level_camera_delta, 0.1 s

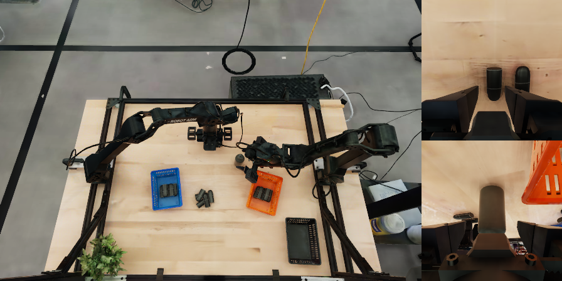R 125 972 355, -71 66 25, -33 0 -94, 69. L -5 1010 455, -1 100 1, 100 1 -2, 34. Camera 1031, 0 91 41, 100 0 0

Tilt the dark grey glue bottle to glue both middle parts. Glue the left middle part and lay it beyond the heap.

R496504501500500501501 L501503500500500500499
